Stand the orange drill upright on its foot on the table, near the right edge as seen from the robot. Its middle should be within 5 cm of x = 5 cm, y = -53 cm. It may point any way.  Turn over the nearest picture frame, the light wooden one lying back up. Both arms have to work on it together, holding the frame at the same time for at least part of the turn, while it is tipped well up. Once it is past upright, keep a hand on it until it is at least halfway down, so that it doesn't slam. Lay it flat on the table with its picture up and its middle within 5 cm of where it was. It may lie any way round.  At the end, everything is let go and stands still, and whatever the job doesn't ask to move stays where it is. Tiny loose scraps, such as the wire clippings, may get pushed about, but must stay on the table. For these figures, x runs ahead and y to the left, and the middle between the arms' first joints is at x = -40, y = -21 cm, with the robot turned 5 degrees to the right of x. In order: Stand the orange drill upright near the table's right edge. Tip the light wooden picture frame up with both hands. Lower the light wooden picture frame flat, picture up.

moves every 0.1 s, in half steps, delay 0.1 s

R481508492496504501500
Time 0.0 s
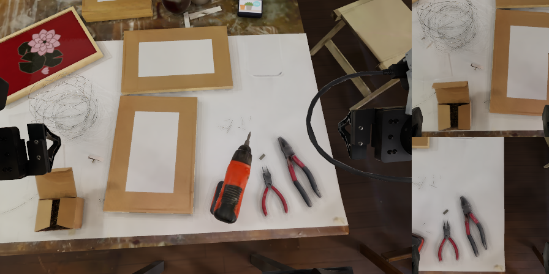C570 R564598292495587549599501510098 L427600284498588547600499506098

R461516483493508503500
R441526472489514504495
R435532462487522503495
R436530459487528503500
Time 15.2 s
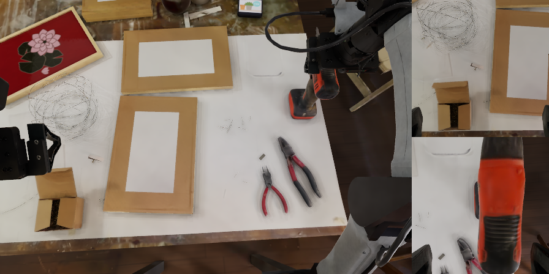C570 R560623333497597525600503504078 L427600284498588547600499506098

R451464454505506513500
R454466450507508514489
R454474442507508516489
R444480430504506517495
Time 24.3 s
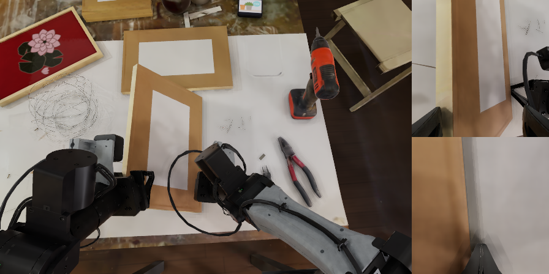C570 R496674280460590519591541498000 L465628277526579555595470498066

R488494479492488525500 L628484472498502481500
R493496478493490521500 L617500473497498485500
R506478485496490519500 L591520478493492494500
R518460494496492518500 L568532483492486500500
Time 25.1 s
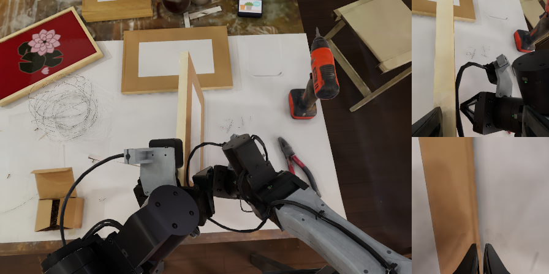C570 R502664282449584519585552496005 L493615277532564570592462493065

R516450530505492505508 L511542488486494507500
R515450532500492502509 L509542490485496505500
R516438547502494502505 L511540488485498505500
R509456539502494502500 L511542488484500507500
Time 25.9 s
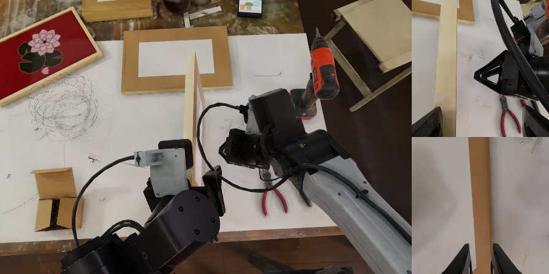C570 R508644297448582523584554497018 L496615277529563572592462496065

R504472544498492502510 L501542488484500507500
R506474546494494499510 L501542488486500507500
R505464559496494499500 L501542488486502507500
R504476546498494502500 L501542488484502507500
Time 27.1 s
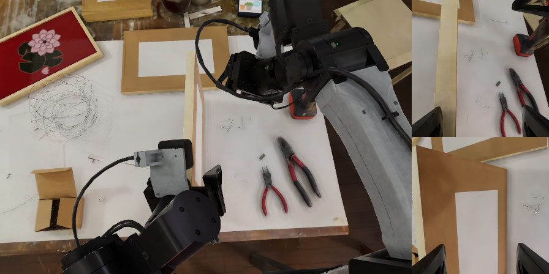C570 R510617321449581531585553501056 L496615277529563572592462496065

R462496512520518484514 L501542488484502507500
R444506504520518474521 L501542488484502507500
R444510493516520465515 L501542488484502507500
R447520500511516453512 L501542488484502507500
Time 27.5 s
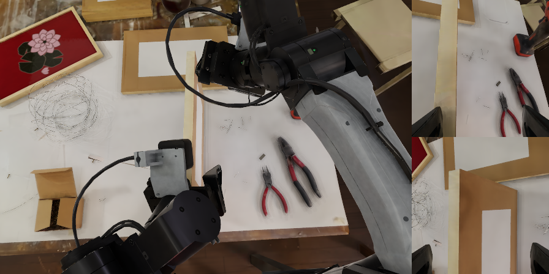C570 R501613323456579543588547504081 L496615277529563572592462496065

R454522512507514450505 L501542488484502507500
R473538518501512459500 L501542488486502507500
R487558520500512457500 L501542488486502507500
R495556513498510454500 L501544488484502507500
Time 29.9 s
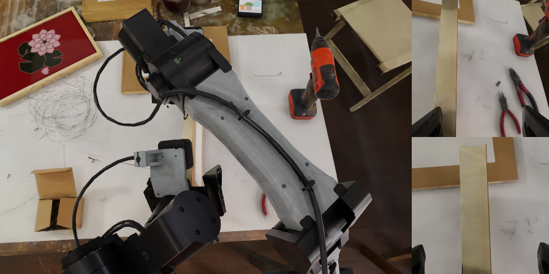C570 R491624324505587549600495499089 L496615277529563572592462496065

L499544487484502507500
L499544487484502509500
L499544487484502507500
R498500502500498498460 L501540488484502507500
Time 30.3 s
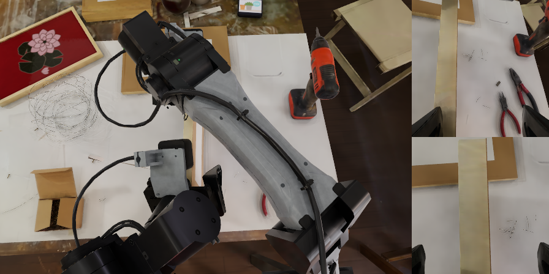C570 R491625324505587549600494500089 L496615277529563572592462496065

R498500502499496496460 L501536488484502507500
R498500502499496496460 L501528488486502507500
R498496502500498498460 L501518488486502507500
R498486502502500500463 L494492492486502509500
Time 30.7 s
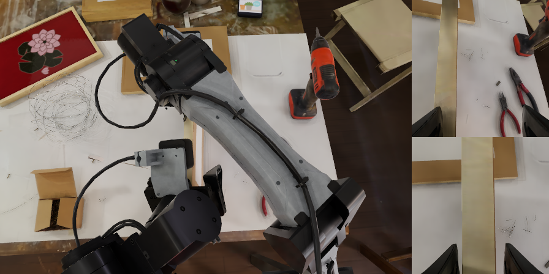C570 R490627324507588547600491502028 L496615277529564572593462496065

R500482502503500503482 L486470499488502509500
R502482502504500501482 L475472509493500511506
R503482503504500501482 L466474523502498511506
R503484503 L468492525510496521500
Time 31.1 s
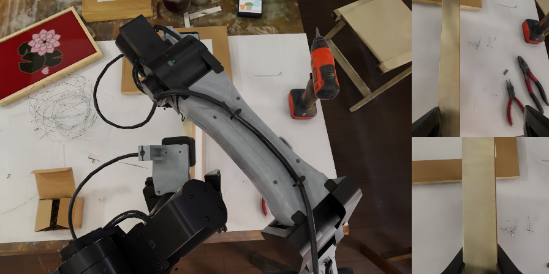C570 R490627324507588547600492501018 L494616276525572565595469498069

R501482504 L474510523514496530500
R501484504 L479534518514494536500
R501486504 L483554512516494539500
R502490502 L481548510515494534474
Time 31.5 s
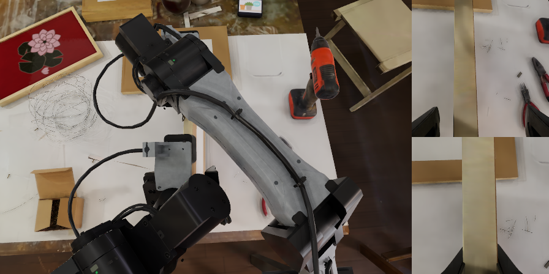C570 R490626324507588548600491502018 L493620278517572567598479497070

R502490502 L479530512515492526474
R502490502 L478504514512492517460
R500492500 L481494512511494513460
R500494500 L485490511508494508471
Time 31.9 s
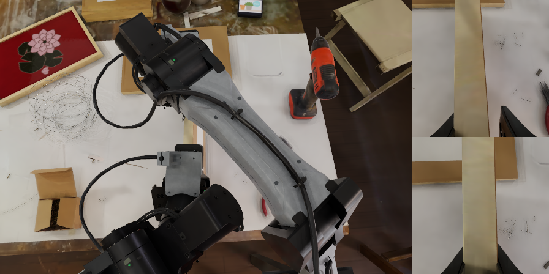C570 R490626324507587548599490503018 L492627278509572569599489498025

R498494500 L490490510508498508482
R498496500 L492490508508500508482
R498494498 L492490508508500510482
R495488497499500506490 L490480508508502512490
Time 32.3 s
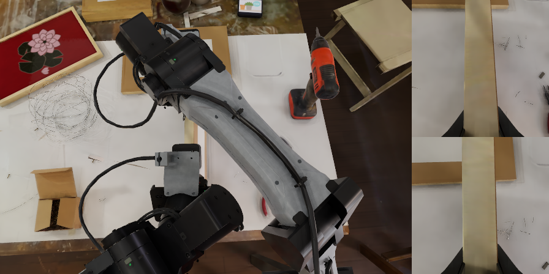C570 R490625324507587548600490502018 L491627278508571570599489500019

R491480496498500508490 L488472506505502513490
R485474493499500512490 L483464502504502517490
R480480489496498516490 L482466498502500519490
R474490486494496517490 L481472496501500521490
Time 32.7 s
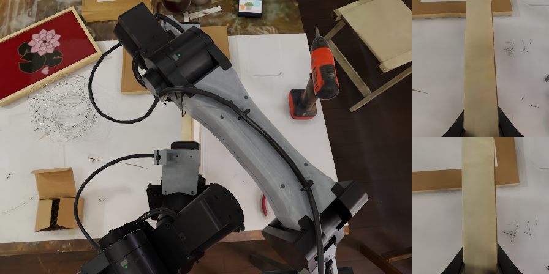C570 R489621325502587550600497501018 L489624279503570571600496500019

R474488486496496519490 L478472497503500523490
R473488485497496522490 L478474497504500526490
R473488484499498524490 L478474497506500528490
R475494482497498524490 L481478494504502528490
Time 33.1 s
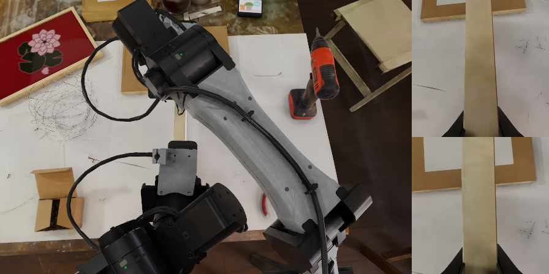C570 R485619324492587549600508503018 L485621278494570571600507501019

R478502481495498523490 L483482492502502525490
R480508481495498521490 L487486493502502525522
R482510479495498521490 L489486493502502525522
R480492479495498530490 L496474491503502515521
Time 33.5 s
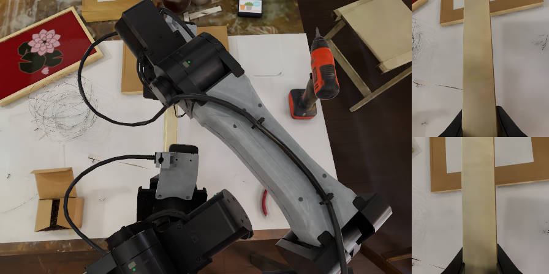C570 R481618323481584550598520503018 L482621276484569571597522500030

R474472471497496540490 L494454492506496501506
R466460468497494551490 L486432489507494487515
R465460463496494554490 L477420484506494481512
R474486463492492552490 L458426486494494472509
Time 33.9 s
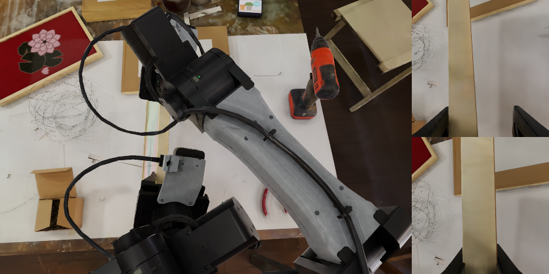C570 R476615322465577553592538505018 L481617274481568570595530497053

R481512465489492549490 L445436491484494463500
R495534466485492546490 L435458495470494462500
R504544466483492545490 L442476493459500464500
R509546469483492545490 L450488495459506466500
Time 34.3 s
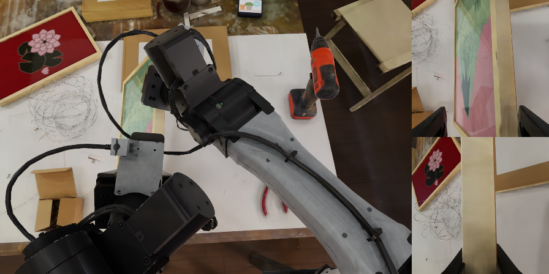C570 R473617320447566553580559507018 L470608274486576563598517501059

R508542473485490546490 L458492495464510467500
R508554475485490540490 L468494495474512471500
R508568475484490533490 L476492497481512475500
R504564472484490525490 L488492497488512479500
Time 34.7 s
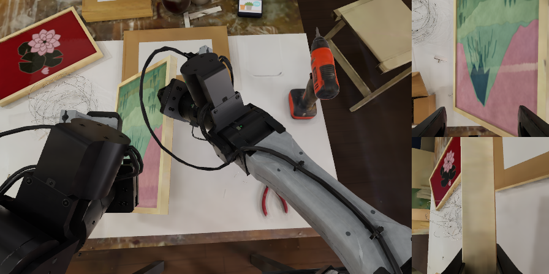C570 R476626319435555553567574506018 L459608276494587549600506501059

R506568473485490521490 L490490500490508481500
R505570479487492520490 L487490503492506482500
R506572481486494517490 L487490505493504484500
R517588481484494509490 L487490505495502485500
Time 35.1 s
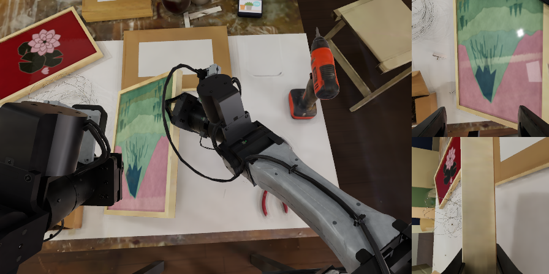C570 R478635318430548552560580506018 L455608277499590544600502498059

R522604483483492504490 L486488507497502485500
R518590484484492500490 L491488504497500487500
R515580481485492501516 L493486505499500487500
R513576478491490496516 L490486506499500487500
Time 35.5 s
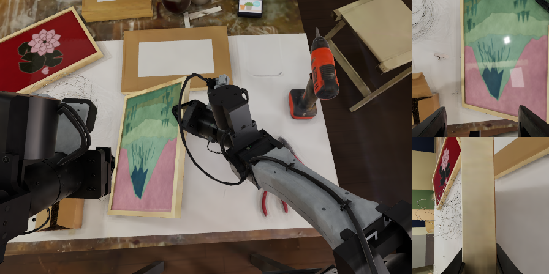C570 R481643319428546552556583503019 L452609279502591542600499497059

R515592479489490493525 L486488507499498487500
R519604478489490493513 L488488508501498488500
R519612478489490493510 L495488503501498488500
R520616474488488491500 L502486500503498488500
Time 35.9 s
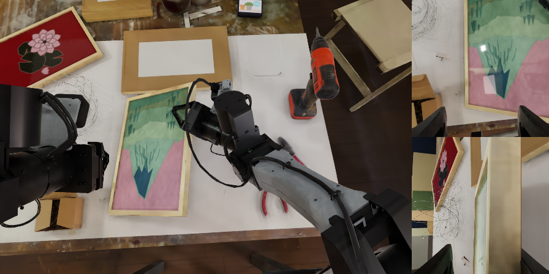C570 R483648320428545553554584503047 L448609281504591540600498496059

R519610471488488491500 L504484499503498488500
R515600469490488491500 L504484499502496490500
R512584468491486494500 L504484499502496490500
R512574468491486494500 L504484499502494490500
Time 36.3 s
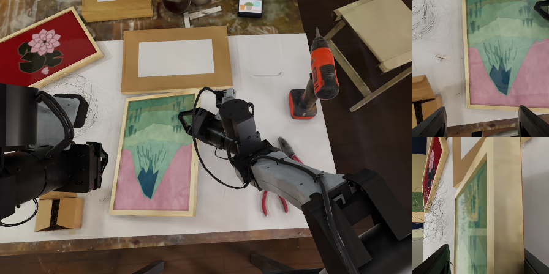C570 R485658320429546553555584502050 L448609281505591540600497495059

R519562470491486494500 L502488498502494492500
R528554469491488494500 L503494497499496494500
R539550472492488492500 L500496498499496496500
R545544473494490492500 L500498498
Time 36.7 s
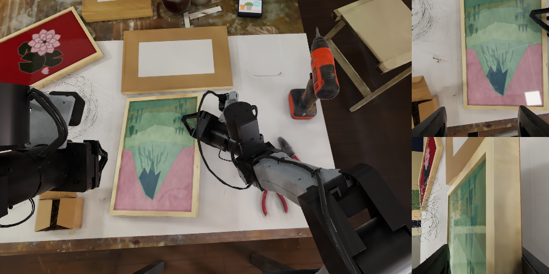C570 R488661320428547551555584501050 L449607281507591541600494496059

R555518476495490495500
R559492475497488495500
R552454477500488498500
R540446476502486498500
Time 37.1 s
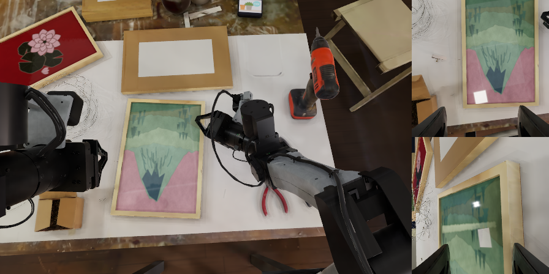C570 R497660320429549551556583498050 L449607281508591541600493497059

R530460476500486498500
R519470482500488498500
R511474486500488498500
R507478489500490498500
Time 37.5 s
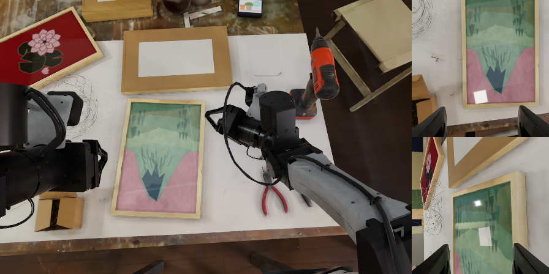C570 R502650318429549550556583499050 L449607281508591541600493497059

R506484491500490498500
R506490491500492498500
R505494489498492498500
R505498489498492498500
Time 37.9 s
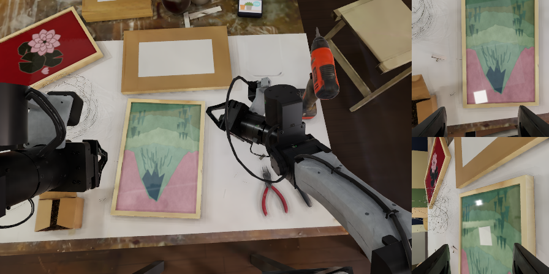C570 R503645318428549549556583500050 L449607281508591541600493497059

R506496491500492500500
R506498491500492500500
R504502491498492498500
R502508490498492498500
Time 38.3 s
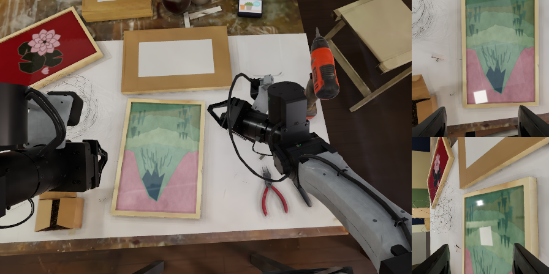C570 R504642318428549549556583500050 L449607281508591541600493497059

R502512492498492498500
R502514490498492498500
R502516490498492498500
R502516490498492498500
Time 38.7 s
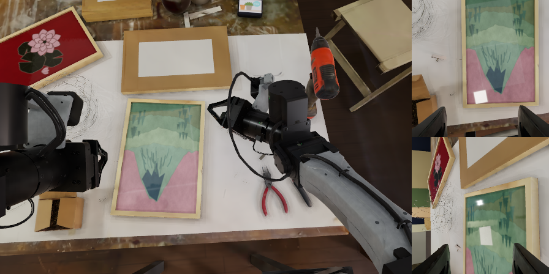C570 R504642318428549549556583501050 L449607281508591541600493497059

R500514492498494500500
R500514492
R499514494
R501516496
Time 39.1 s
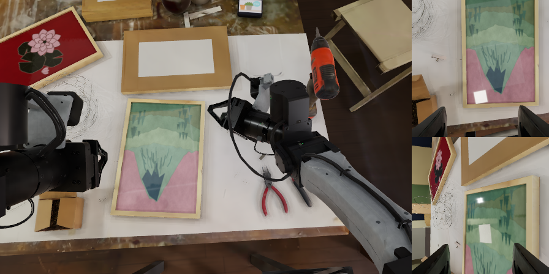C570 R504642317426548548556583503050 L449607281508591541600493497059

R503516497
R503516497
R503516497
R501514496
R501514496
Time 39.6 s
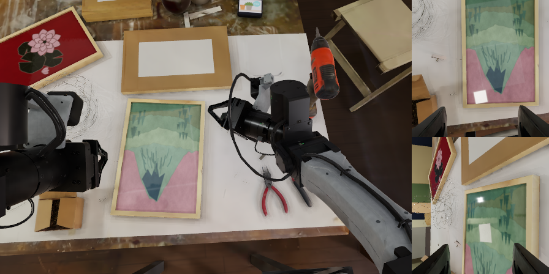C570 R504642317426548547556583503050 L449607281508591541600493497059

R500508498
R500504498
hold
hold
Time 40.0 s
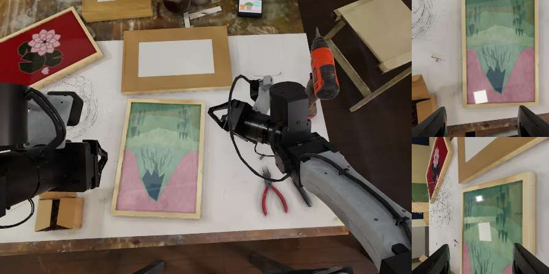C570 R504643317426549547556582502050 L449607281508591541600493497059

hold
hold
hold
hold
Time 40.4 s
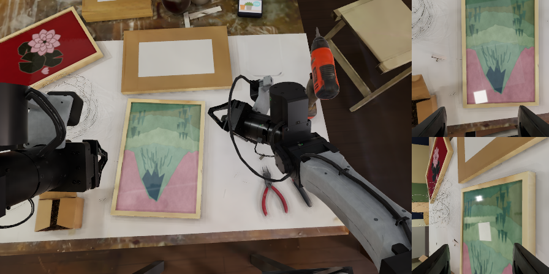C570 R504644317426549546557582502050 L449607281508591541600493497059

hold
hold
hold
hold
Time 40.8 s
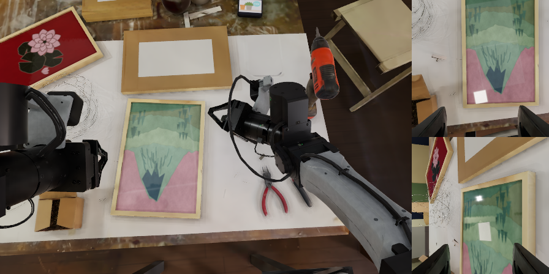C570 R504644317426549546557582502050 L449607281508591541600493497059

hold
hold
hold
hold
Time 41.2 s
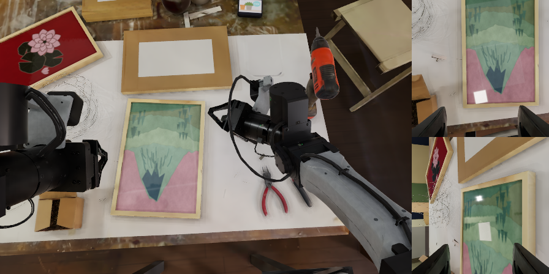C570 R504644317426549546556583502050 L449607281508591541600493497059

done
